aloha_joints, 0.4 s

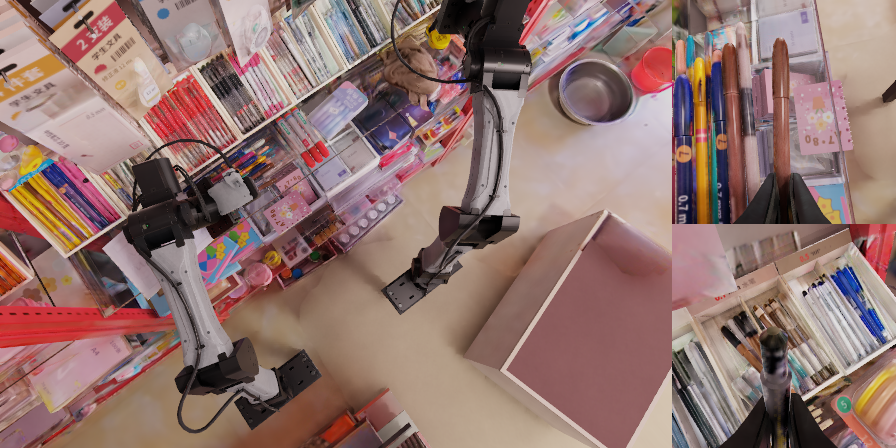R joints -39 99 121 -45 -14 5, 397 -504 191, 84 -38 -38, -47 -86 -17, 10. L joints -16 109 122 -84 34 77, 359 29 34, 10 -61 -78, -98 9 -20, 8. Camera 62 7 802, 18 -13 -98, -59 -81 0
[-0.277, 1.902, 2.128, -1.467, 0.598, 1.349, 0.08, -0.687, 1.724, 2.117, -0.793, -0.241, 0.089, 0.10]

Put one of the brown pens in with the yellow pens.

[-0.273, 1.867, 2.144, -1.489, 0.621, 1.356, 0.00, -0.760, 1.761, 2.037, -0.683, -0.247, 0.085, 0.00]
